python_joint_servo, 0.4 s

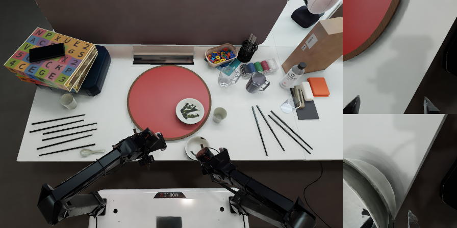R joints 44 65 30 -32 12 112, 192 -159 44, 38 13 -91, -86 -31 -40, 27. L joints -48 82 66 -56 -12 24, 229 99 134, 31 -8 -95, -90 -35 -26, 57. Camera 3 1 1024, 39 -2 -92, -2 -100 1
right.servo_j([0.776, 1.140, 0.528, -0.552, 0.206, 1.963])
right.gripper.move(0.027)
left.servo_j([-0.845, 1.431, 1.148, -0.983, -0.206, 0.420])
left.gripper.move(0.057)

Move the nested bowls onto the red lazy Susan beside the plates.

right.servo_j([0.779, 1.147, 0.516, -0.519, 0.214, 1.971])
right.gripper.move(0.000)
